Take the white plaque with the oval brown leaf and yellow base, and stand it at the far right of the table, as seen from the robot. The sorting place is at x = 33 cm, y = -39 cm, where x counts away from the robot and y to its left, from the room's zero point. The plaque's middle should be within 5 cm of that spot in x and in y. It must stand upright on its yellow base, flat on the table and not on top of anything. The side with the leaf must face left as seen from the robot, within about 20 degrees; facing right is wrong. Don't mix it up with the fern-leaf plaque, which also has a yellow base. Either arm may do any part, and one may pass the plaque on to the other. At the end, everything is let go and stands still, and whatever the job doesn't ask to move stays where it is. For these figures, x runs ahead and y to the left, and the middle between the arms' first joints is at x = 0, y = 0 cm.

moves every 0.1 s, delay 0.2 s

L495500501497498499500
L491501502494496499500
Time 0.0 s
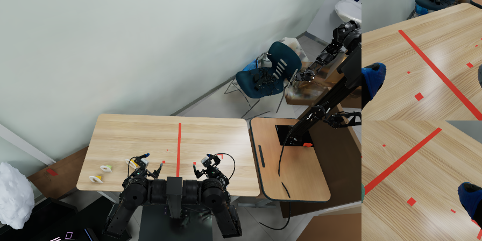C557 R531770357453544577579483558095e559741262 L466765355557523579581498441095e429738262

L482502504488491498500
L475504505483488496500e489492501
L473504505481487496500e487492504
L474505504480487497500
L476504504480487496500
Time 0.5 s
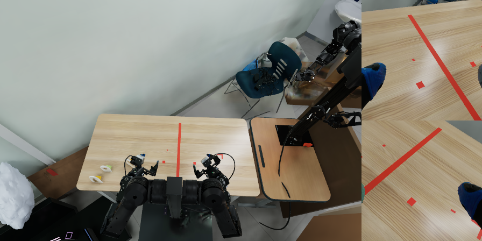C557 R531770357453544577579483558095e559741262 L457767357546538580589479459095e426736263

L477504505480487496500
L477503506481487496500
L477504507481486496500
L477505507481486496500
L477506506481486496500
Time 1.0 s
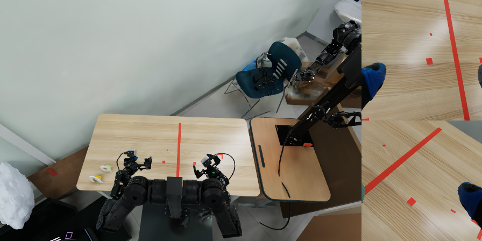C557 R531770357453544577579483558095e559741262 L446770358532564570592462493095e421736269

L476507506480486496500
L477507506480486496500
L477509506480486495494e495509531
L478510505480486495494e498509531
L478511507480484494493
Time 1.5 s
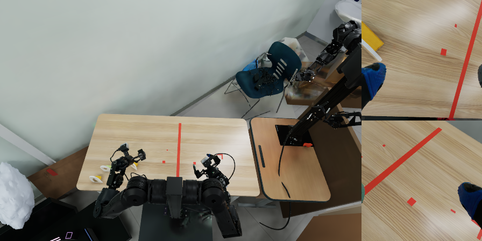C557 R531770357453544577579483558095e559741262 L436773360523583551587459527094e416737281

L477512505479485495500
L474513506479485496494
L474514505479485495495
L474516505480485495493
L472516505480485495495
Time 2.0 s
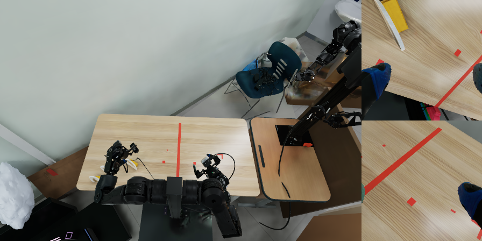C557 R531770357453544577579483558095e559741262 L425780363522595521570470564082e413736298

L475515504482487496494
L477514505485489497500
L486511503490493497494
L491508501493495498495
L496504500497498499500
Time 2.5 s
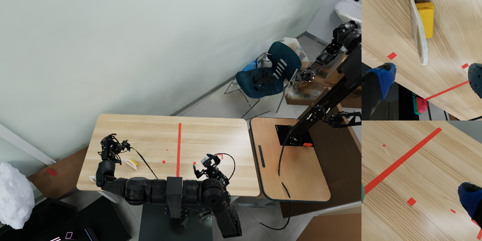C557 R531770357453544577579483558095e559741262 L414787365524597500555486583074e413732312

L500502500
hold
hold
L505507498495501500500
L509513495490501500500
L508519496489501500481
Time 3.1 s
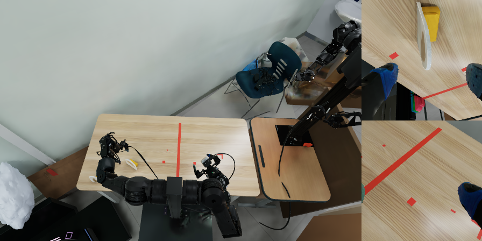C557 R531770357453544577579483558095e559741262 L413789365525597495552491585070e414731317

L503520497491500501481
L501518498493499501490
L500515498495500501500
L500512499496500501500
L500507499497500501500
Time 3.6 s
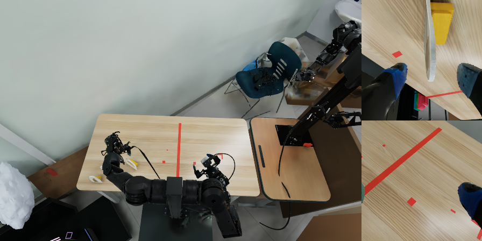C557 R531770357453544577579483558095e559741262 L416797364525595481552503585052e419732324

L499506500499500501480
L498507500500500501480
L500508499499500500489
L500507500
L500507500
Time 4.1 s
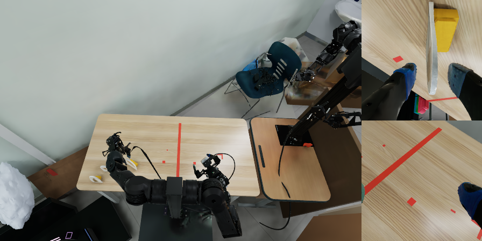C557 R531770357453544577579483558095e559741262 L416801363524595479552506585032e423732328

L499505499500500501468
L499502499500500501468
L499501500500501500482
hold
hold
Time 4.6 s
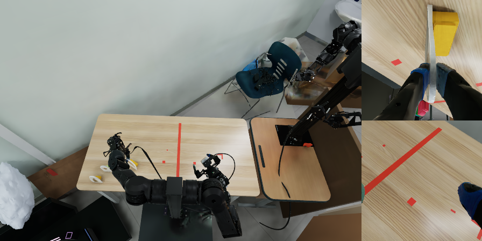C557 R531770357453544577579483558095e559741262 L416803364524595479552506585005e425732330

hold
hold
hold
hold
hold
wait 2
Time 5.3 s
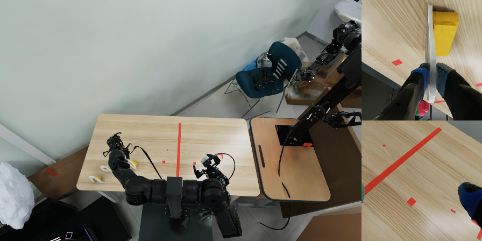C557 R531770357453544577579483558095e559741262 L416803364524595479552506585005e424732329

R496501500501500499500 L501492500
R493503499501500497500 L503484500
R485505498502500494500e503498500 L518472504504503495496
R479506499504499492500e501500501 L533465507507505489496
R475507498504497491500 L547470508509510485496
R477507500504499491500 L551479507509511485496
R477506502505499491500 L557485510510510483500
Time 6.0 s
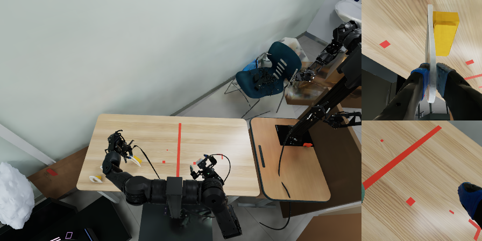C557 R525774356458546578576471558095e558741263 L427791366533593484558493581000e418731323

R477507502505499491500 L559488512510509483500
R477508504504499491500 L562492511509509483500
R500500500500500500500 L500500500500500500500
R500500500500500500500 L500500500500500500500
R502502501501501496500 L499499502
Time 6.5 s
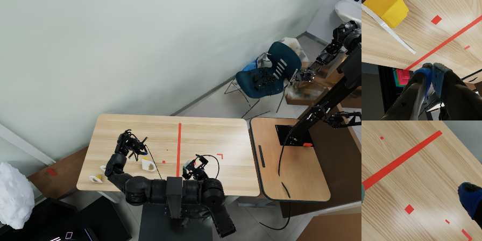C557 R516776357462546580571459557095e554745264 L451787370552585489565470570000e420735322

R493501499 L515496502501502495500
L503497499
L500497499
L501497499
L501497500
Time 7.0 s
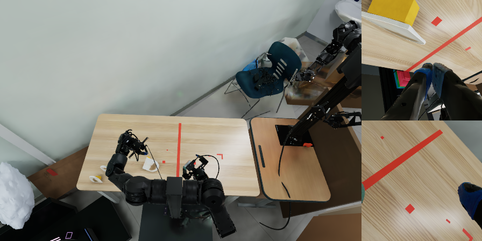C557 R516776357464547581570456556095e554745264 L449788370550586490565470570000e420735322

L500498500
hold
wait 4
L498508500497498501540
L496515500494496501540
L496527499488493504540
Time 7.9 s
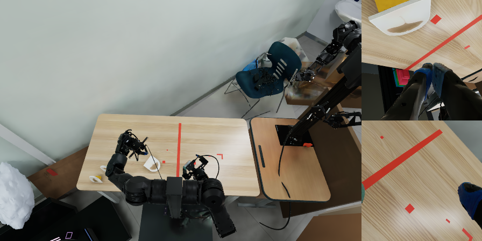C557 R516776357464547581570456556095e554745264 L449788370551585490563471572010e422735324

L497535497483490506540
L499532495484490507540e529506522
L498526495487491507536e527504519
L503515498492493503519
L503509499495495502507
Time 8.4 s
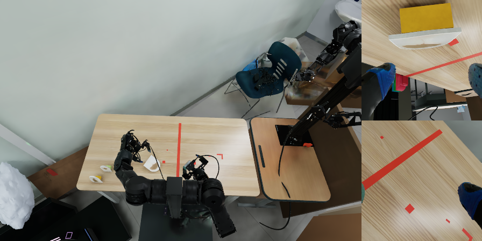C557 R516776357464547581570456556095e554745264 L446802369545586477553494585088e430737330

L500505500498498502500
L500502500
hold
hold
L502504500
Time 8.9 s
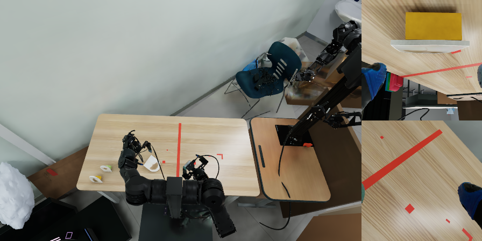C557 R516776357464547581570456556095e554745264 L447804368545586476549499587094e434737333

L503506499
L504507499500500501500
L504508499501500502500
L504508497
L504508497
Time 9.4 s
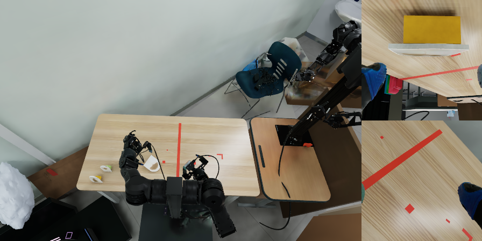C557 R516776357464547581570456556095e554745264 L447806368543587476549499587094e435737333

L504507498500500501500
L505507498500501501500
L505508498501501502500
L505507498
L505507498
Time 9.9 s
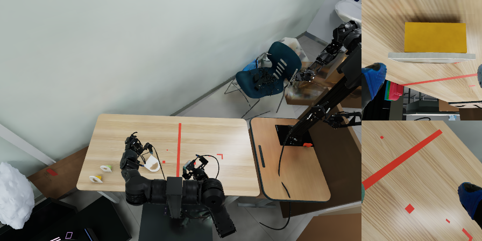C557 R516776357464547581570456556095e554745264 L448809367540588477550500587094e436739332

L505507499501500501500
L505508498
L505508498501500501500
L504507498
L505508497500501501500
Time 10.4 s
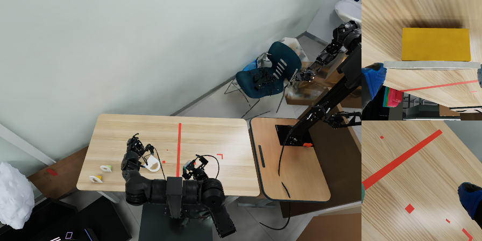C557 R516776357464547581570456556095e554745264 L449813367539590478550500587094e437740331

L506507498
L505508498500500501500
L503507498
L503504498500500500460e504505497
L502501499500501500460e503504497
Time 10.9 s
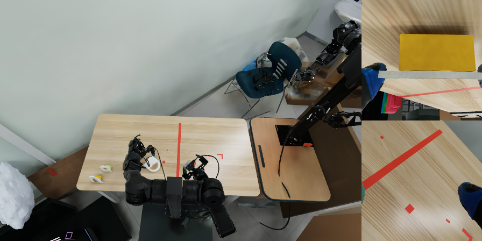C557 R516776357464547581570456556095e554745264 L451816366537590478550501587094e439741331

L504501499501500499460
L504501499500500499460
L502501499500501500460
L499501499
hold
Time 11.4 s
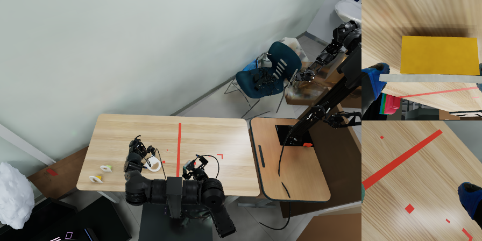C557 R516776357464547581570456556095e554745264 L452816366538590479549500587088e440742331

hold
hold
hold
hold
R500500502499500503500 L500497501500499498490
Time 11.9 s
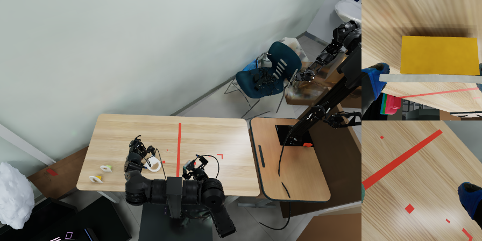C557 R516776357464547581570456556095e554745264 L452816366537590478550500587088e440742331

R501501503497500506500 L501495502500499497490
R501501505494501513500 L504487506501497492490
R503502507492502518500 L507481510502496488490
R504503509491502520500 L510475514503494484490
R505503510491502520500 L516472517504492481490
R505503510491502521500 L522474517505491479490
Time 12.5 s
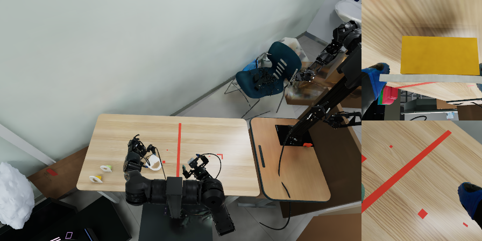C557 R516777360454545576578481559095e554747267 L455810368550584481547492588088e439741331

R505503510490502521500 L526477517505491479490
R506504510490502521494e511502515 L533479516504491480490
R505502510490502521494e514501516 L538480515504491480490
R505505508490501519491 L545482514505491479490
R503504508490501520493 L545484513504491479490
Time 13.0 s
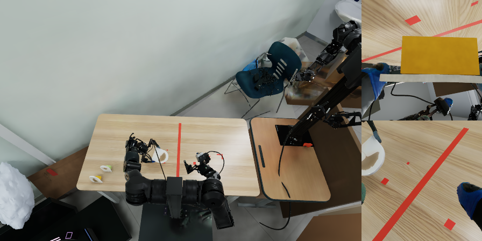C557 R518777365440536572580522556090e555749273 L469800376578563496527473592088e441742331

R505505509490502521490 L548484511503491479490e526511497
R505504510490502521493e513499517 L548484511502490479490e529510497
R505504509490502520491e515497517 L548481510502489478490
R505505508490501519493 L545481509501490479490
R504504507491501517490 L536484505500492482490
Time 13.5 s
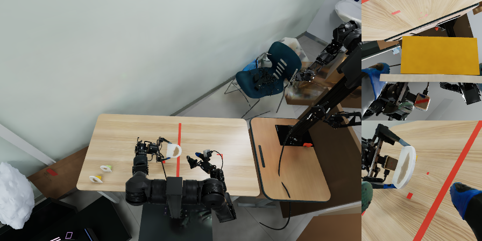C557 R518778368431524569567556548077e558750279 L490793380593536510504464593088e450746330

R503504506493501514493 L530485504499494485490
R502502504496501509491 L518489503499496490490
R502502502497501506494 L511492502499497493490
R500501501498500503500 L504495502500498496490e507501499
L502497501e506500499
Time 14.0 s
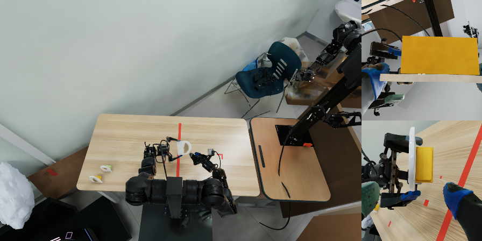C557 R520779371428514568552576539062e560751285 L506787382597513519486466593088e458748328

L500495503500498497490
L499495503
L500496502
L499497502
L499498501
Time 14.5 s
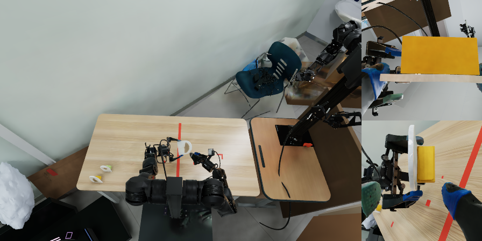C557 R520779371428514568551577539061e560751285 L506787382597512520485467593088e459748328

L499498501
hold
hold
hold
hold
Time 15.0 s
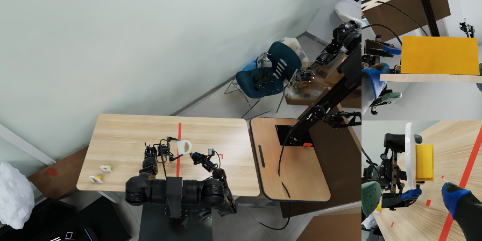C557 R520779371428514568551577539061e559751286 L506786382597511521484466593088e459748328

R494500505500500500484
R488500509500500500484
R486499510501500500490
R493500506
R495501505500500500483
R495502506500500500483
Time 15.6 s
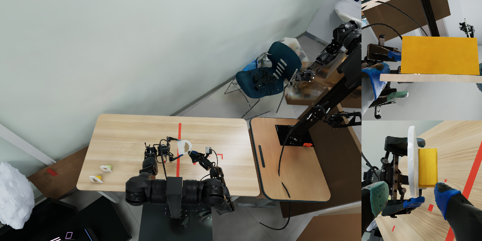C557 R515778374427513567550577539045e557752288 L506786382597511521484467593088e459748328

R494502506500500500490
R495502505
R495502505
R494501505
R496501505
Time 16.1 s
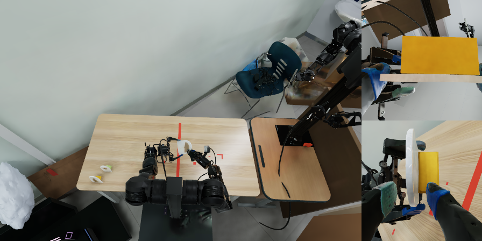C557 R513779377427513567550578539029e555753290 L506786382597511521484467593088e459748328

R498501503500501499471
R500501501500501499471
R500500500500500499484
R500499500501500500495
R501500500501500500495
